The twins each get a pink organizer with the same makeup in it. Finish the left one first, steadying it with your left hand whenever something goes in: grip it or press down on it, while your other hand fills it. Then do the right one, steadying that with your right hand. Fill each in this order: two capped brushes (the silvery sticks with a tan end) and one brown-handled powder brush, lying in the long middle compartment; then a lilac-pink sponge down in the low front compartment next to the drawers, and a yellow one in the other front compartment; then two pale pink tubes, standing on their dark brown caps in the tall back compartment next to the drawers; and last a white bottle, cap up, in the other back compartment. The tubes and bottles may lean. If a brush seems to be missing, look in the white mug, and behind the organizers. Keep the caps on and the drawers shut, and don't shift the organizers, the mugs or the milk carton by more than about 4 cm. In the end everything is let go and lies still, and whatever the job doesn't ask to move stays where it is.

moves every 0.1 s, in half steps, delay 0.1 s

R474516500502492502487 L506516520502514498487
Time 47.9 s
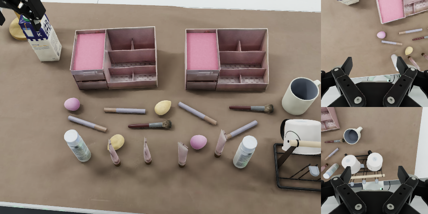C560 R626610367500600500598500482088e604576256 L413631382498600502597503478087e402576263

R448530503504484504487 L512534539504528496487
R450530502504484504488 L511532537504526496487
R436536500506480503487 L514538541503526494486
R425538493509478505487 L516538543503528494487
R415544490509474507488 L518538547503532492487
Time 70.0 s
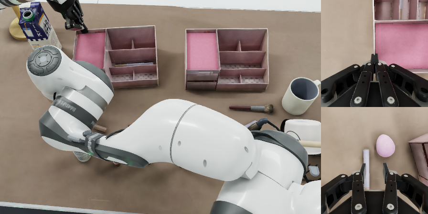C560 R428703367487597522534483593036e537632287 L429689435526597501504500400003e397599318

R481514490494500505500
R483510493
R484504499
R486498503
R490494505
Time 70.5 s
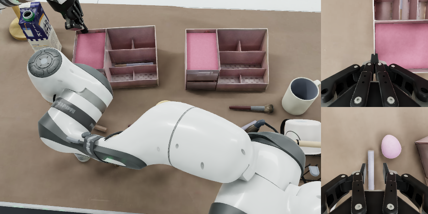C560 R426705365486597520535486593036e536634287 L429689435526597501504500400003e397599318

R496494504
R502494502
R504496500
R506498497
R506500497
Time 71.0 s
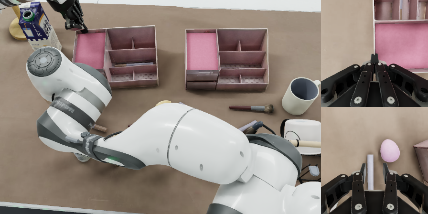C560 R425704366485597521535486593036e536636287 L429689435526597501504500400003e397599318

R504502498
R504500498
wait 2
R502522498
R504542498
R504552498
R500552500
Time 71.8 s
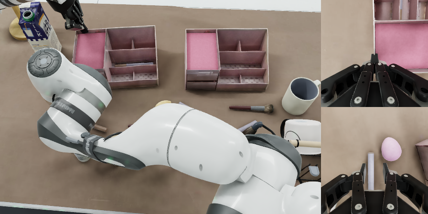C560 R426707366486597520534486593036e535636288 L429689435526597501504500400003e397599318

R498540502
R498526504
R498516504
R498512504
R498508504
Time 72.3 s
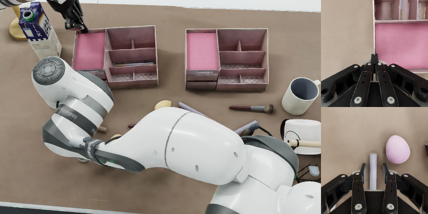C560 R426713365486597519534486593036e535638288 L429689435526597501504500400003e397599318

R498508504
R498506504
R498506504
R498506504
R498506504
R500506502502502502464
R504506500500502500464
R506506499500502498466
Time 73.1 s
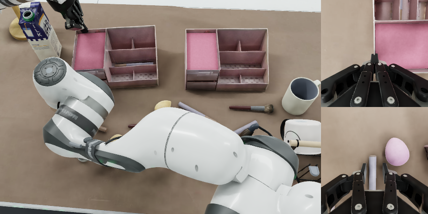C560 R425713366485597520534486593026e535638288 L429689435526597501504500400003e397599318

R508506499500502498482
R508506497500502498488
R508506497500502498488
R508506497500502498488
R508506497
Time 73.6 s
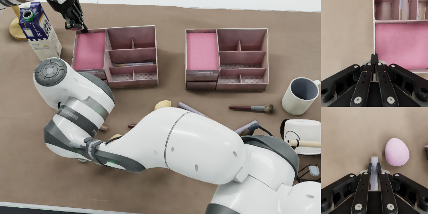C560 R425713366485597520534486593013e535638288 L429689435526597501504500400003e397599318

R506506497
R506506497
R504506500
R504484500
R504462500
R506424501500496500490
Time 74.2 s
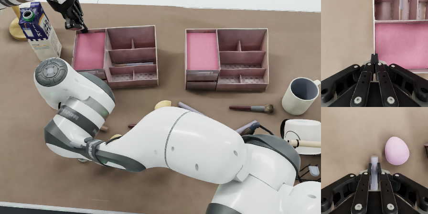C560 R425713366485597520535486593013e536636288 L429689435526597501504500400003e397599318

R507384507500494504490
R521356530503486510490
R539346551503480516490
R557362571502474518490
R568378584502472522490
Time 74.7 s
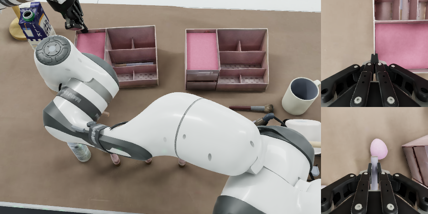C560 R429696372480596522532485594013e540629289 L429689435526597501504500400003e397599318

R561406579500474522490
R552424570502476520490
R540436561502478518490
R517448537501484514490
R516448539501484516490
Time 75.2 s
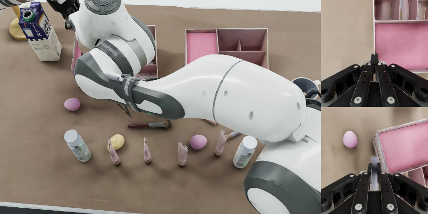C560 R443683389469593520521487597013e552618295 L429689435526597501504500400003e397599318

R518446549504482518490
R528442562504480520490
R525446552503484516490
R527448558503484516490
R526450562504484518490
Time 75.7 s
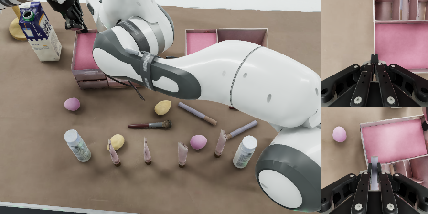C560 R450680398462591518515487598013e557617300 L429689435526597501504500400003e397599318

R529450572504482520490
R518452563504484520490
R516478565504484520490
R510502563504482522490
R508518564504482522490
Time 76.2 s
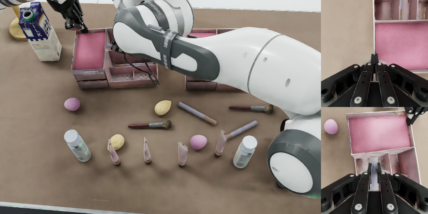C560 R458677407456588515508487599013e562618304 L429689435526597501504500400003e397599318

R501512560506486520490
R492512549506490518490
R483506536505492516490
R478502526505494514490
R478498522505494514490
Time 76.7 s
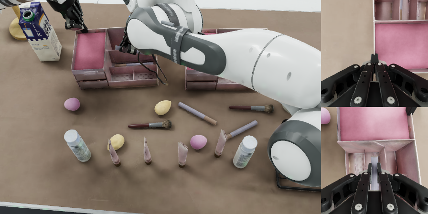C560 R462686413451586513503487599013e565622308 L429689435526597501504500400003e397599318

R480494522505496514490
R484494522505496512490
R488494519503496512490
R488492519503496512490
R490492519503496512490
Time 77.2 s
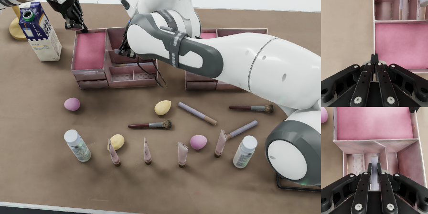C560 R461691413450586513503487599013e564625309 L429689435526597501504500400003e397599318

R490488519505496512490
R489484517505496510490
R489480517505496510490
R489476517503496510490
R489474517503496510490
